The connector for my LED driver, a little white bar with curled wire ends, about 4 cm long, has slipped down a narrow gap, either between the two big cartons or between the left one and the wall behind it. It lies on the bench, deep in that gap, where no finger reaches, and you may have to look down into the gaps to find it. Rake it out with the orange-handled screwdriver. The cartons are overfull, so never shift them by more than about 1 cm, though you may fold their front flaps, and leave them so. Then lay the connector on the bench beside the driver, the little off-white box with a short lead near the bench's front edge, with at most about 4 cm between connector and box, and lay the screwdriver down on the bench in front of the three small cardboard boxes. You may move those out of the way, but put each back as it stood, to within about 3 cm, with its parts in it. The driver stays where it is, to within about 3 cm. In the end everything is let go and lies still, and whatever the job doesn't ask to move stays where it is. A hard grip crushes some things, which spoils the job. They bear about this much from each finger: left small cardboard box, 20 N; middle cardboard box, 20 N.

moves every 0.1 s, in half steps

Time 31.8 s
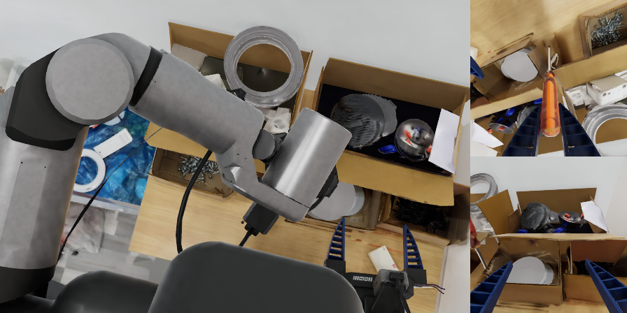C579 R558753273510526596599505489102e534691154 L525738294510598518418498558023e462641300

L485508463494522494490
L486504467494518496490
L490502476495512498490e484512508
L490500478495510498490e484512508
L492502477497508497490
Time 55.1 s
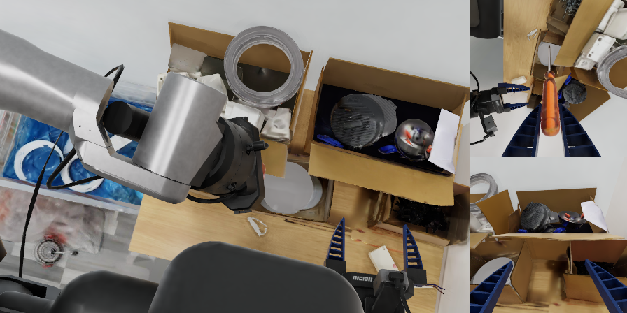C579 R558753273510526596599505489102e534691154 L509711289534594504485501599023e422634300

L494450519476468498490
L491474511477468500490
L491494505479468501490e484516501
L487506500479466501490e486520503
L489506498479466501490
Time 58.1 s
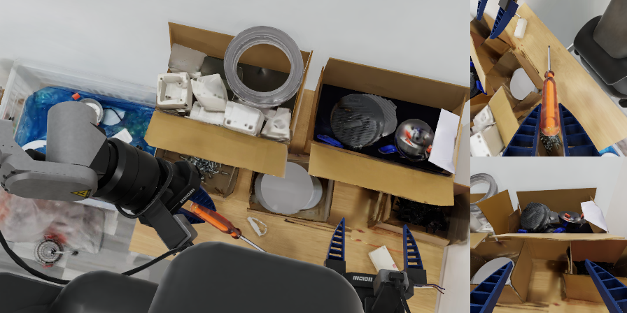C579 R558753273510526596599505489102e534691154 L488747276560577479434533433023e389659286

L478550484474470492490
L477550482473470490490
L475552483473468488490e474546460
L476552485471470489490e470558449
L479550488471470489490
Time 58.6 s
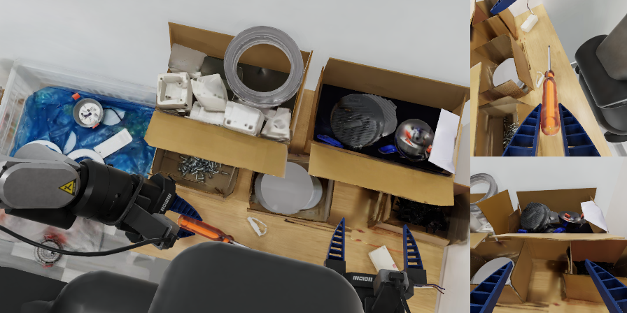C579 R558753273510526596599505489102e534691154 L482760272573565479456521413023e383670276

L482548491471470489490
L482550489469470489490
L485548493470474487490
L485546493472476486490
L491528499483484493490
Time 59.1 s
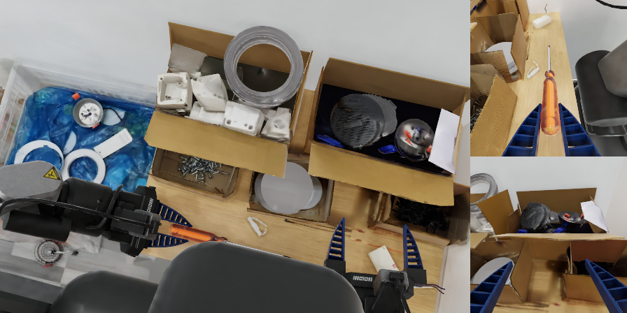C579 R558753273510526596599505489102e534691154 L477772270583553481477501403023e381685262

L494524500494492494490
L497522503499496490490
L493528498497496491490
L496514501497496492490
L499510503498496494490
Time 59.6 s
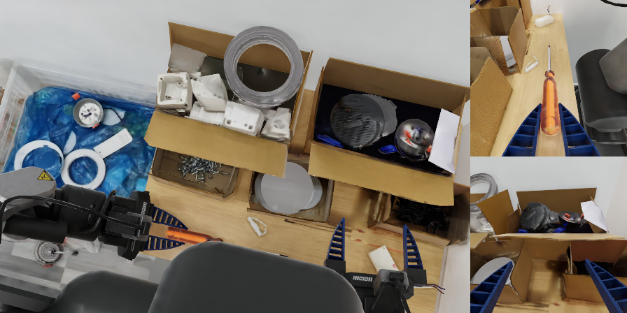C579 R558753273510526596599505489102e534691154 L476777269586547482480501402023e383692256

L499512503498498494490
L499512503
L499510504499498496490
L501508504500498494490
L501508502498498494490
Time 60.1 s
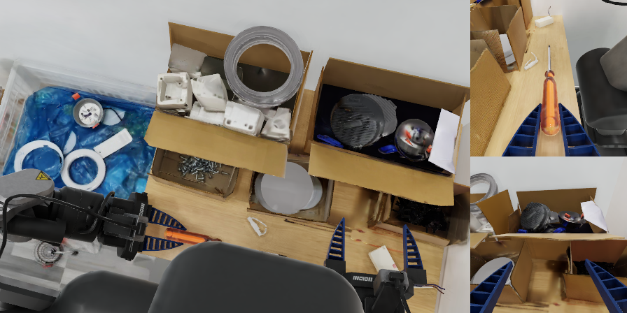C579 R558753273510526596599505489102e534691154 L475780269588544482480501402023e385696255

L499508503
L499506504499498496490
L501502504
L503500503
L503498503
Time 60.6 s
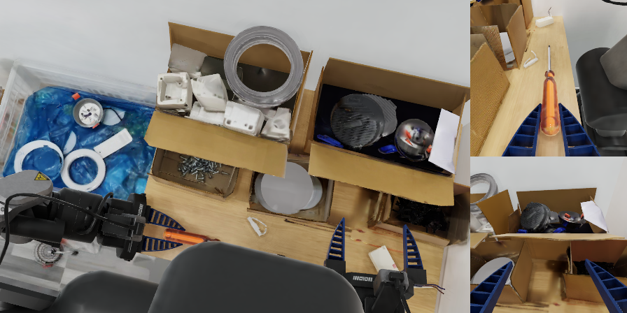C579 R558753273510526596599505489102e534691154 L474781269589542483481500402023e386698254

L503498503
L503496503
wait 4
L501516504501500496490
L502530506499502492490
L503530508497502492490
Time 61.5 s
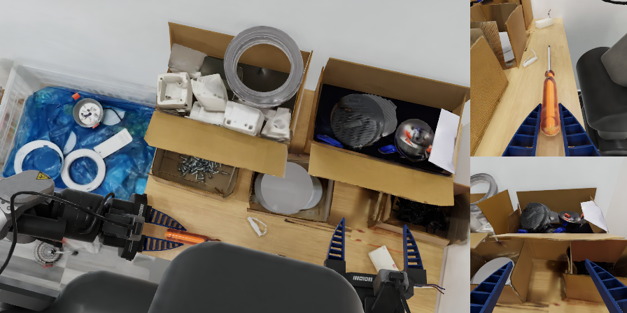C579 R558753273510526596599505489102e534691154 L475785269591538482480500402023e390702254

L503520509500502494490
L502512506
Re514498497 L501508504499500498490
Re514498497 L499504503499500498517
R496502501 L499504503500500500517
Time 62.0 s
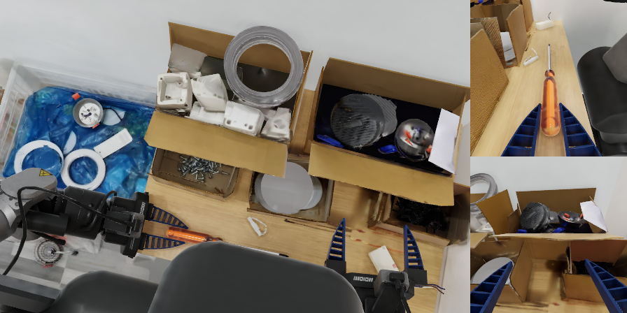C579 R558753272510526596599504489102e535691154 L475787270592535481479500402031e394706254

L499504503501500502513
hold
hold
hold
hold
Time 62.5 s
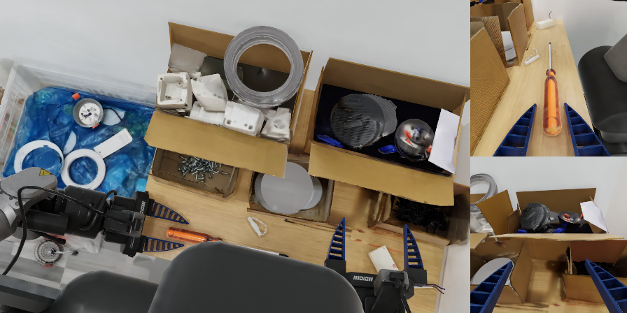C579 R558753273510525596599504489102e535691154 L475787270592535481480500402038e393705255

R499500498500500500485 L492472501
R500500500500500500485 L486444503
R500500500500500500476 L473434503
R500500500500500500483 L468434505
R500500500500500500490 L464436506
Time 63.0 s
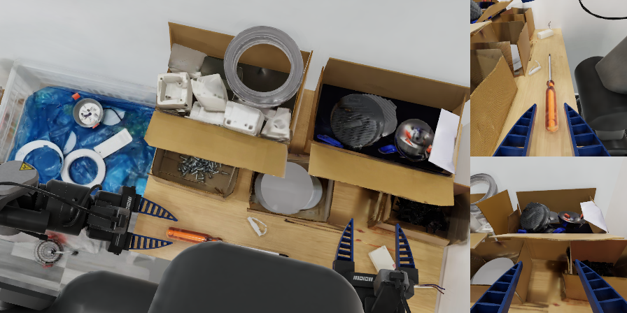C579 R558753273510525596599504489074e535691154 L471775271591535481479500402038e384696254

L477458506
R500500500500500500484e514498497 L472462505
R500500500500500500485e516498497 L462450507
R497500499500498500491 L453446510e470452487
L467460507e481466487
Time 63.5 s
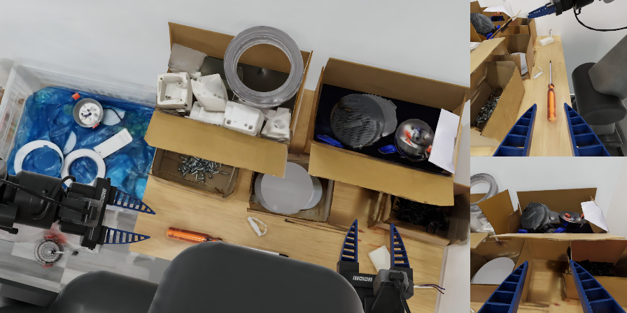C579 R558753273509525596599505489058e537691154 L462761273591536481479500402038e377684253

R502500499500500500484 L470470506
R502500499500500500484 L472472505
R500500500500500500491 L475474506
L480478505
L484482503
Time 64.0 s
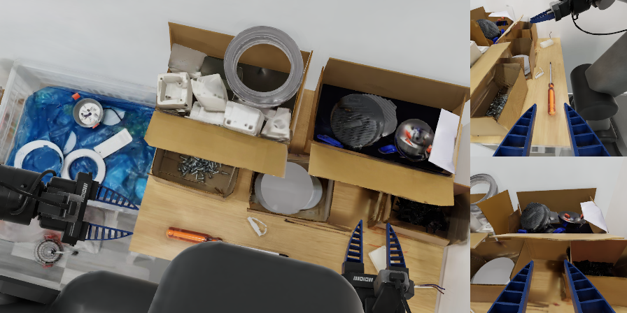C579 R558752273509525596599505489043e537691153 L456755274591536481479500402038e374677252

L486486503
L488488502
L490490501
Re512498498 L492492501
Re514498497 L492492503
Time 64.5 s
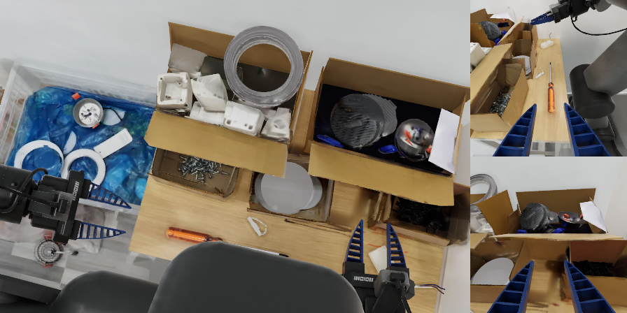C579 R559752273510525596599504489043e538691153 L453753275591536481479500402038e373675252

L492490503
L494492502
L496496499
hold
hold
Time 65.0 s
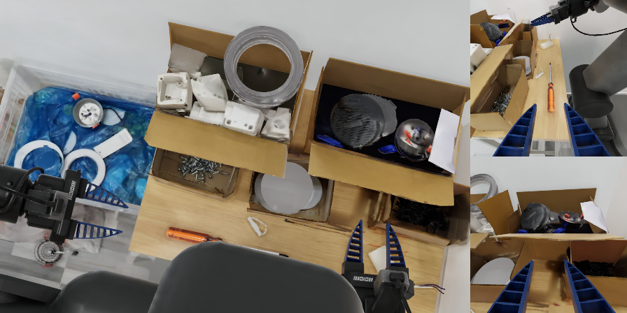C579 R558752273509525596599505489043e539691153 L452752275591536481479500402038e373674252

hold
hold
hold
R498500501e498500501
R492498503499498498500e498500501
R483496506501494497500e498502501
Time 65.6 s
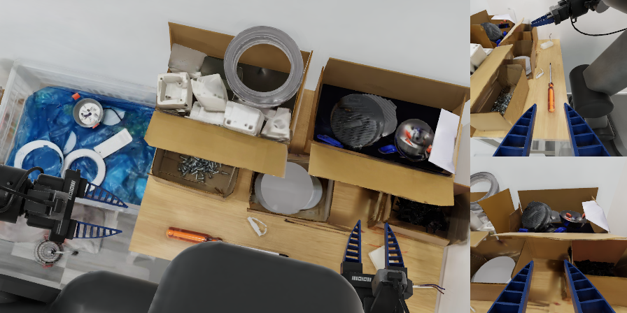C579 R557753273508526596599504490043e539691153 L452752275591536481479500402038e373674252

R475492506504490499500e499502503
R467492507503486497500e499502503
R458494506503484497500e499502503
R451496506503482497500e499504503
R444500504501478496500e497504503
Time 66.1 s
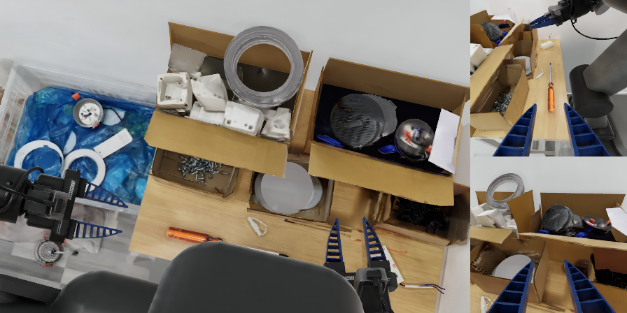C579 R546752274495524597600501505043e539691154 L452751275591536481479500402038e373674252

R439506502499476496500e497504503
R437510496497476497500e497504503
R434516491495474498500e499504503
R436522486492474496500e499504503
R439528483490474495500e497504503
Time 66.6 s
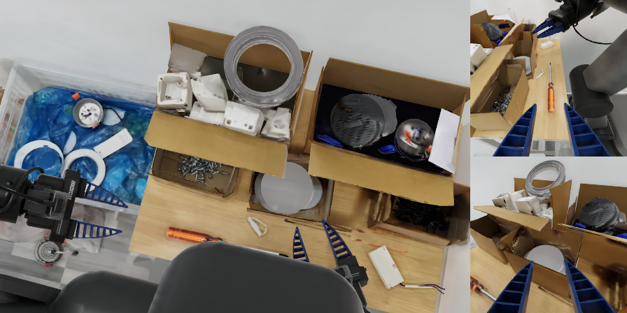C579 R530756271473530592596498529043e539692154 L452751275591536481479500402038e373674252

R444532477488476496500e497504503
R449534475486478496500e497504503
R455538473485480494500e499504503
R464536474485482494500e499504503
R469534472486484496500e499504503
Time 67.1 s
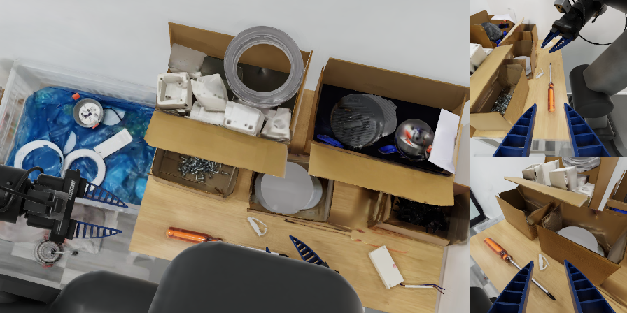C579 R519766265459542581589499545043e539693155 L452751275591536481479500402038e373674252

R477530476488488496500e499502503
R485528480490492495500e499502503
R489520485492494496500e498502501
R492512490495496498500e498502501
R497504497e498502501
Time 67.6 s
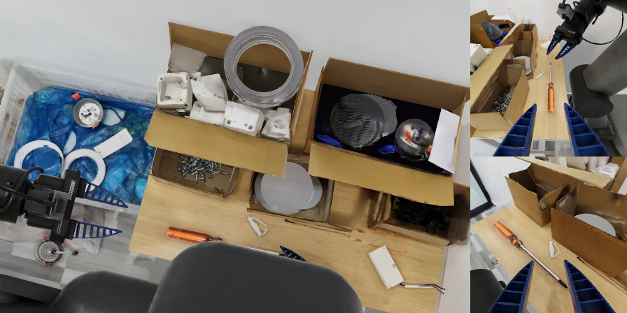C579 R515772260455550574585499552043e539694156 L452751275591536481479500402038e373674252

hold
hold
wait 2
R496516514e505518513
R490552546e510552543
R480576572e516576571
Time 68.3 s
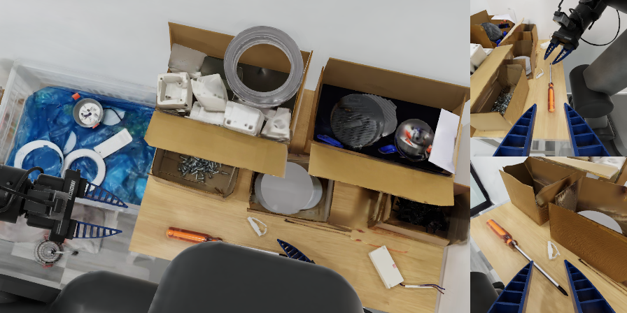C579 R514779265455550574586499552043e539698160 L452751275591536481479500402038e373674252

R479560568e514562565
R486526534e505530534
R496508508
hold
hold
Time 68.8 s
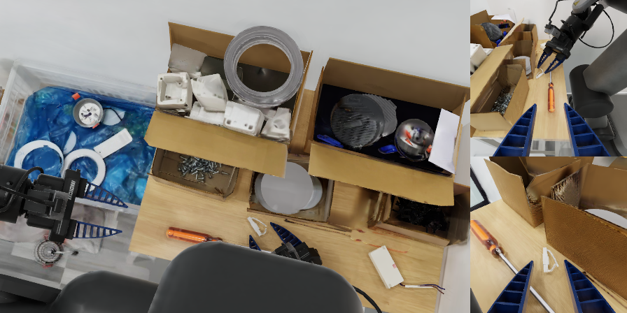C579 R512784272455550574585499552043e541706167 L452751275591536481479500402038e373674252

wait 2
R499504504
R498506507
R500506506499500503500e536506507
R500508506499500503493e547506507
R497510503500496500493
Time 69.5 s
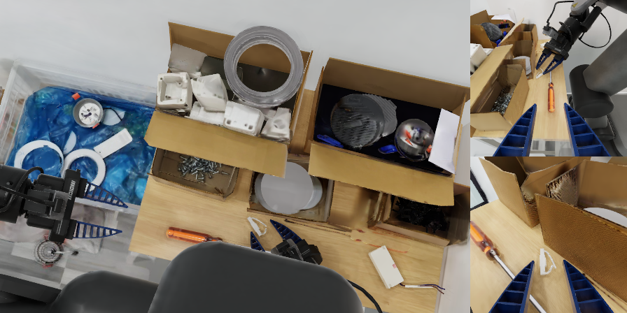C579 R512785273455550574586501552039e546707168 L452751275591536481479500402038e373674252

R495506504
R498508501
R499510498e532502506
R499512498e537502509
R497514497
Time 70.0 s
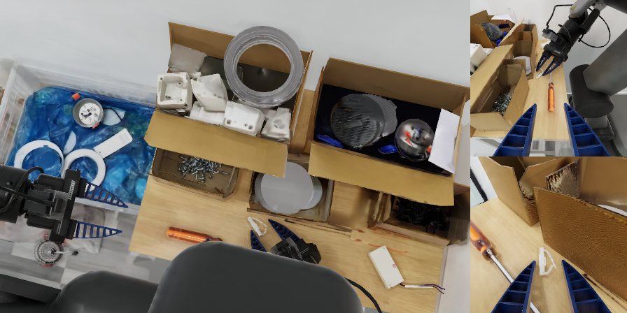C579 R512787274454549574585501552037e551708170 L452751275591536481479500402038e373674252

R497508499499500498464
R500500500500500500464
R500500500500500500478
R502502499500500500485
R502502499500500500485
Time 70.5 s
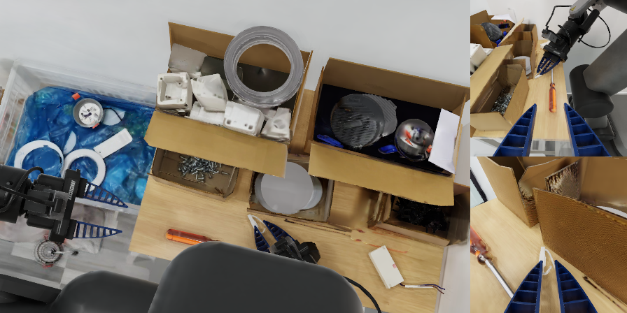C579 R512787275455549574585500552017e551708171 L452751275591536481479500402038e373674252

R502502499499500498485
hold
hold
hold
hold
R504494492501502502490e492494490
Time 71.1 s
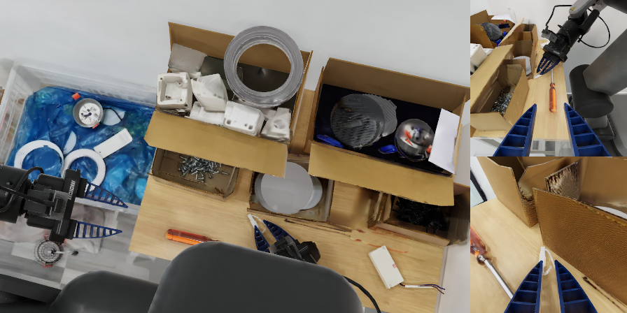C579 R512788275455549574585500552017e551708171 L452751275591536481479500402038e373674252

R511474477501506502490e476478468
R523454461499510503490e456458445
R534444450499512503490e445446436
R540450450499512498490e447444444
R532466464499508496490e462458462
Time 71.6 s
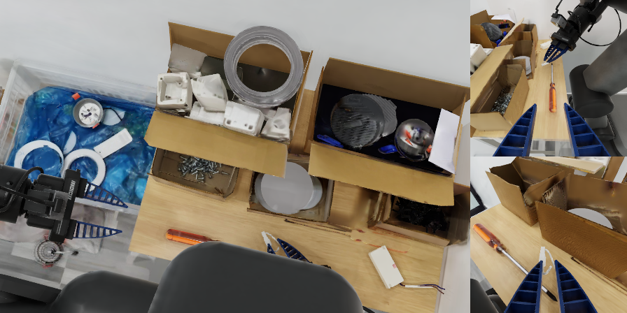C579 R517778265459549577589501546017e541699159 L452751275591536481479500402038e373674252

R516484484e482480483
R506494498
hold
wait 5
R520504497498508501490e499496496
R572514488494526500490e501488489
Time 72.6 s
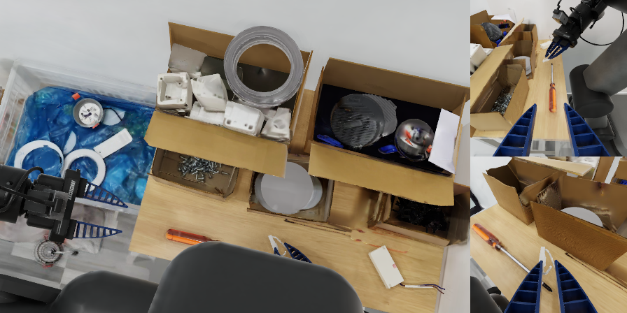C579 R523776263465550579591501540017e539696157 L452751275591536481479500402038e373674252

R630528473489546498490e502478482
R662538449486554496490e506474479
R656536436485552494490e506474481
R607526449487534494490e504482486
R542512475495512498490e502492495
